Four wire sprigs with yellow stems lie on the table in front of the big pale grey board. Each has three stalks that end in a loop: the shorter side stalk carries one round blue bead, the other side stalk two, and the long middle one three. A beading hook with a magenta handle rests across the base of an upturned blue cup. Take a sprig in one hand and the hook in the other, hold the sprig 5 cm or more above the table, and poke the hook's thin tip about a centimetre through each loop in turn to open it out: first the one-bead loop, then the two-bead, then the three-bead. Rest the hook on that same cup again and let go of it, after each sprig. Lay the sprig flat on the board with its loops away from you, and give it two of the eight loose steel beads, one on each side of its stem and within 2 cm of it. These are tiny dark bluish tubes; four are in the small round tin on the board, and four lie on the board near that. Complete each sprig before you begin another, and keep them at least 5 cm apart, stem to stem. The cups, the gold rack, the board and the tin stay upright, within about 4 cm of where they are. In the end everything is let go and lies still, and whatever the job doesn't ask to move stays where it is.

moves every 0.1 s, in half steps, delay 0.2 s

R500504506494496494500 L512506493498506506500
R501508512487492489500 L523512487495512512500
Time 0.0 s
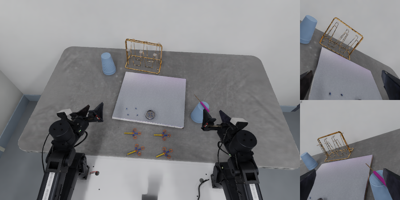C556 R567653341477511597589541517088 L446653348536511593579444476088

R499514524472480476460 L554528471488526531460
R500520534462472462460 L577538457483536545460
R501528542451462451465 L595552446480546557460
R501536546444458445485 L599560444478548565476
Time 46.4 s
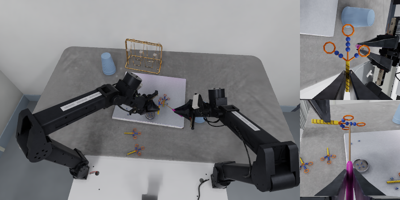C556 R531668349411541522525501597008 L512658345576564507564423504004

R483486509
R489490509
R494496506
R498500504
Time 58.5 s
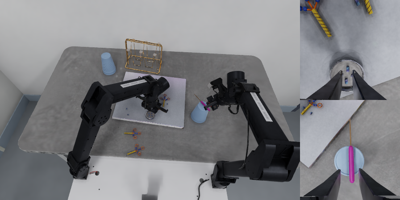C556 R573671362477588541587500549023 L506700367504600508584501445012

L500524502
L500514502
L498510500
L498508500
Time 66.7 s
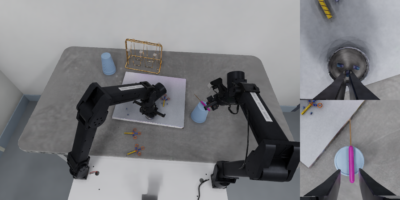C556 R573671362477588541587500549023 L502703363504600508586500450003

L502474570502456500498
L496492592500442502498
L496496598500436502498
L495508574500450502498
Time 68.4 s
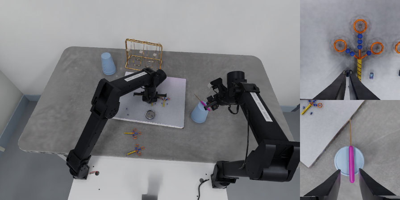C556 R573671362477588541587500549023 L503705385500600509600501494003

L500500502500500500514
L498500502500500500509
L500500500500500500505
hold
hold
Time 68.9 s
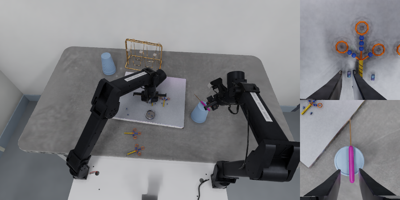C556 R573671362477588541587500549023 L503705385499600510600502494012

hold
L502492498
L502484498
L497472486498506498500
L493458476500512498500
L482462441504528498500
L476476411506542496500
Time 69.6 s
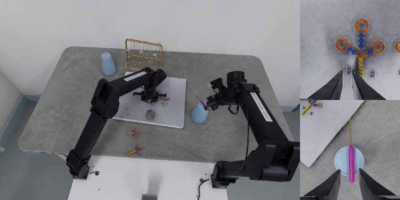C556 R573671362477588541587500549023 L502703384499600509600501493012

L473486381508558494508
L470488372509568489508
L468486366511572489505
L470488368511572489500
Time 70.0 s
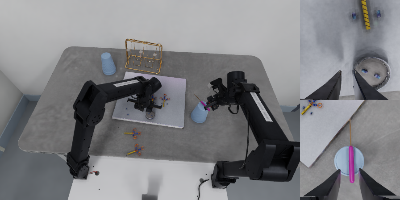C556 R573671362477588541587500549023 L495701365503599510594500467017

L470490366511572489500
L467492364511572489500
L470500370509568489500
L470506378509564489500
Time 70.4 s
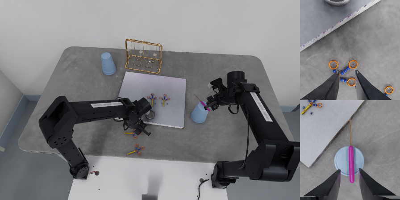C556 R573671362477588541587500549023 L487700338513599512571499430019

L478510409505548492500
L488508439504534494500
L500502472504518494500
L503496488504510496500
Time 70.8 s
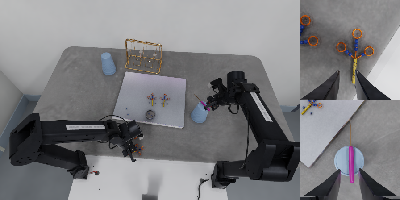C556 R573671362477588541587500549023 L481702317520597509542500409019

L506492500502504496500
L506492500
L504494500
L504494500
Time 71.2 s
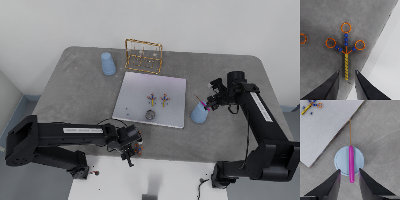C556 R573671362477588541587500549023 L481703314522597509537500407019

L504494500
L502496500
hold
hold
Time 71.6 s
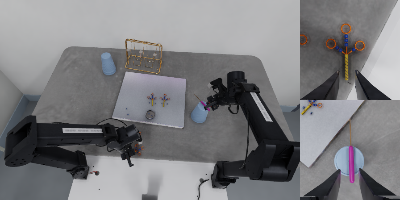C556 R573671362477588541587500549023 L481702315523597509537500407019

hold
R498508506 L502506502
R497516510498496500500 L502512502
R493534522 L502528504
R488552529500494500500 L500540504500498500500
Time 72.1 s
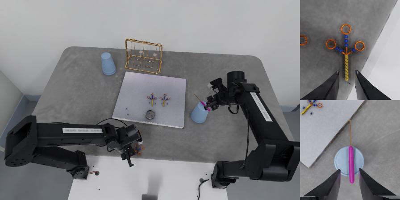C556 R573671362477588540587500549023 L481702315523597509536500407019

R488552529 L500536502
R488546525 L502524502
R493526516 L500512502
R497514508 L498508502
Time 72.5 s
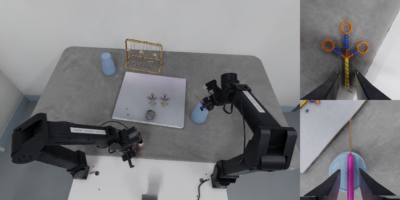C556 R571680367476589538585501552023 L481708315522597509536500407019

R500506504 L496508500
R500506500 L494508498
R502506500 L494506498
R502504500 L494508498
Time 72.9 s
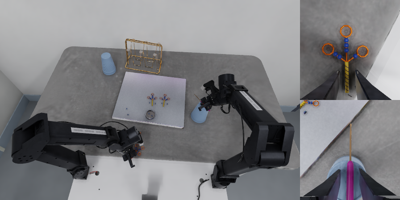C556 R570682368475589539585500553023 L482708315524597510536500407019

R502504500500502500477 L494506498500498502481
R502504500500502500477 L494506498500500500481
R502504500498502500489 L492506499498500502493
R502504498498500500493 L492506497
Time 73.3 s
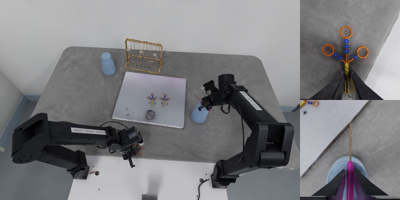C556 R570682368475588539585500553010 L482708316525596510536500407006

R502502498498500500493 L492506497
R502502498498500500493 L492506499
R502494498 L492496499
R502486498 L492484497
R500468498 L496452502
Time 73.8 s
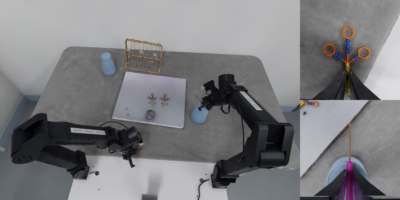C556 R570682368475588539585501552008 L482708316525596510537500407004

R498450500 L505424510
R479448489504498500493 L526404528492490493497
R462458476504498502493 L533404542481484489497
R429472456511492511493 L552398557463472478497
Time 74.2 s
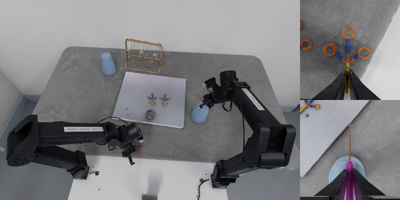C556 R570677368476589539585501552008 L483699317524597509538499407004

R408482444519486521493 L562394566448462471497
R388484435534478532493 L570390570440454464497
R378478435547472543493 L572390568435450460497
R378474439551468547493 L570394562433448458497
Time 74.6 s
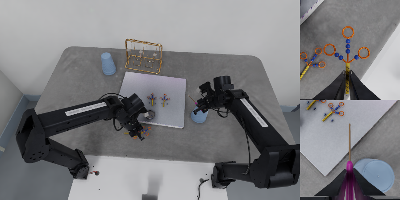C556 R557673358467583544581502558008 L493681330537593493554472421004

R380470443551468549493 L564400558433450460497
R403468456545474541493 L549422541446460467497
R424468469536480534493 L534442528456468475497
R457472487523490521493 L519466513475480484497
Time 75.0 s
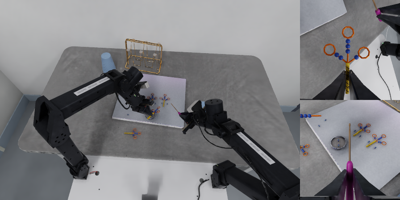C556 R536672345438557554567503574008 L505663343563574477563434459004

R480476497515496511493 L510478507487490491497
R494482502508500505493 L506488502496498494497
R496488500504500504493 L504492500
R498490500 L502492502
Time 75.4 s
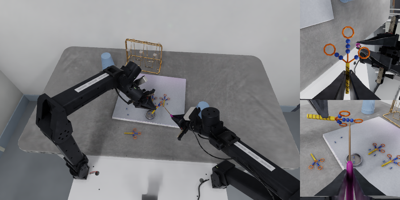C556 R528670342429543555562501579008 L508659346572565475561424477004

R498490502 L502492502
R498490502 L502494502
R498490502 L502496502
R498492502
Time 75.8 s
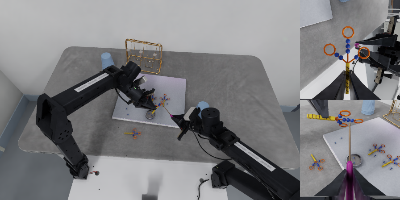C556 R528670342429543556562501579008 L509658346572564474560423478004

R498494500
R498496500
hold
hold
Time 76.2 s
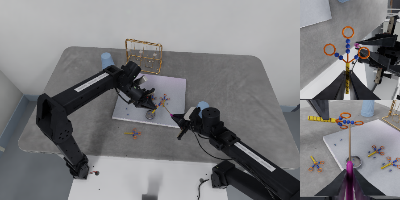C556 R528669342428541556562500579008 L509658346573564474560423478004

hold
R498498496
R498498494
R498496494
R498498494
R494494502
R489488511
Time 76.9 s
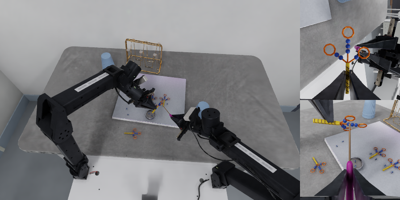C556 R527668341428540556561500579008 L509658346573564474560423478004

R487486513
R489486513
R493490508
R498494504
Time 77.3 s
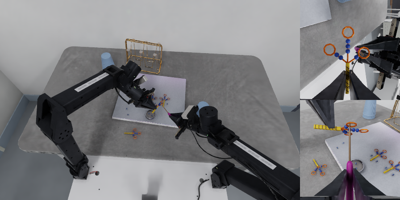C556 R525666342428541556561501579008 L509658346573564474560423478004

R500498502
hold
hold
hold
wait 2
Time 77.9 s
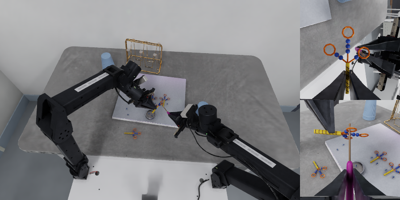C556 R524665343428541556561501579008 L509658346573564474560423478004

hold
R504506498
R510510493
R515518489
R517526485
R500540494
R482546505
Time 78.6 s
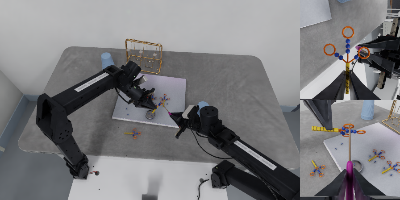C556 R526666342429541557562501578008 L509658346573564474560423478004

R473544514
R473534516
R481516513
R491502509
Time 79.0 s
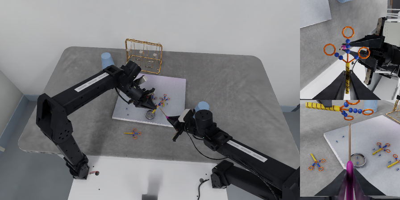C556 R523675343428543555561501579008 L509658346573564474560423478004

R489488511
R483482513
R485482513
R489492509
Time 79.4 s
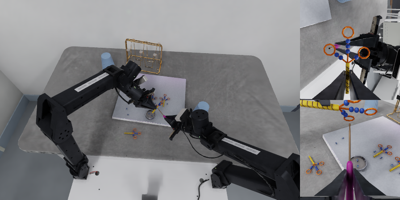C556 R520675345428541556562501579008 L509658346573564474560423478004

R496500504
hold
hold
hold
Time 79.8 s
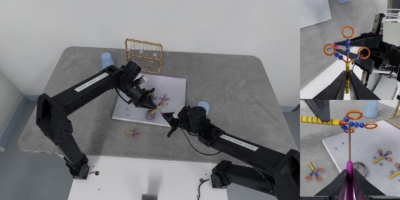C556 R518673347428541556561500579008 L509658346573564474560423478004

R504504496
R507508492
R517516487
R523522485
R530508494
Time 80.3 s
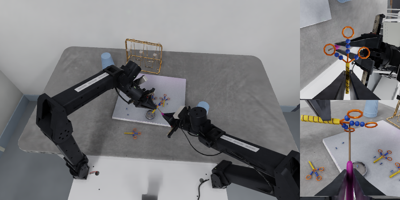C556 R519674346428541556562500579008 L509658346573564474560423478004

R530492504
R531488508
R527486508
R512488505
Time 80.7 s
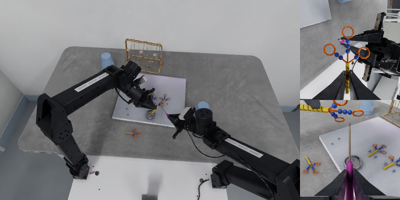C556 R525675346429541557563501577008 L509658346573564474560423478004

R500492502
R488490505
R483484511
R485486511
